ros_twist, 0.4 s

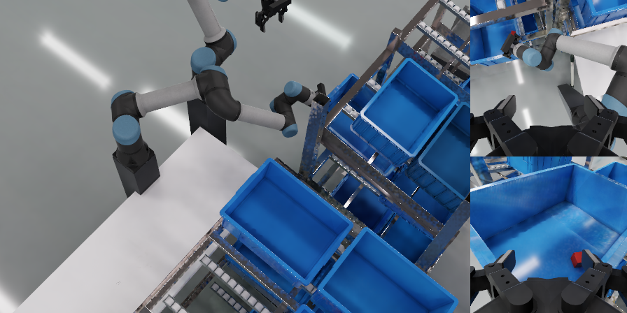R 532 585 170, 52 52 -67, 70 -71 0, 85. L 274 392 749, 17 -4 -98, -24 -97 0, 85. Camera 1235 -990 2572, -32 38 -87, 77 64 0

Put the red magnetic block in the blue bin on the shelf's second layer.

right_twist: {linear: {x: -0.105, y: -0.055, z: 0.125}, angular: {x: -0.01, y: 0.00, z: 0.01}}
right_gripper: {position: 0.085}
left_twist: {linear: {x: 0.000, y: 0.000, z: 0.000}, angular: {x: 0.00, y: 0.00, z: 0.00}}
left_gripper: {position: 0.085}
